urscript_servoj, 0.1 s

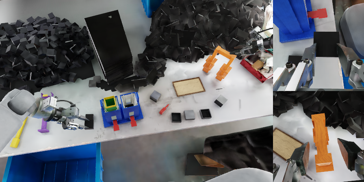R joints 18 12 -45 54 42 -27 -66, 579 -591 229, 55 34 -76, 52 -85 0, 48. L joints 132 42 -75 -80 -57 -13 64, 463 196 125, -16 -59 -79, -97 24 1, 32. Camera 119 69 941, 47 -15 -87, -30 -95 0
servoj([0.3207, 0.2070, -0.7875, 0.9466, 0.7391, -0.4739, -1.1455]) # right
rq_move(116) # right
servoj([2.2979, 0.7256, -1.3016, -1.3992, -0.9918, -0.2344, 1.1121]) # left
rq_move(161) # left

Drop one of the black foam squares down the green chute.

servoj([0.3245, 0.2087, -0.7865, 0.9466, 0.7367, -0.4769, -1.1475]) # right
rq_move(117) # right
servoj([2.1722, 0.7140, -1.3298, -1.4552, -1.0448, -0.1110, 1.1612]) # left
rq_move(175) # left
